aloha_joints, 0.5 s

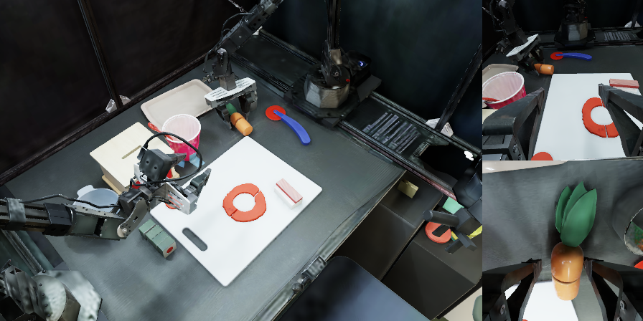R joints -39 8 38 20 52 50, 123 -207 22, -28 8 -96, -21 -98 -2, 50. L joints -14 -10 59 -32 -46 23, -17 63 188, 13 -98 -15, -99 -12 -4, 62. Camera -459 367 867, 44 -44 -78, -71 -70 0
[-0.252, -0.180, 1.037, -0.560, -0.808, 0.407, 1.00, -0.685, 0.140, 0.663, 0.355, 0.904, 0.877, 0.80]

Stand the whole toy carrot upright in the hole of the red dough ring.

[-0.252, -0.180, 1.037, -0.560, -0.808, 0.407, 1.00, -0.678, 0.140, 0.675, 0.356, 0.904, 0.876, 0.45]
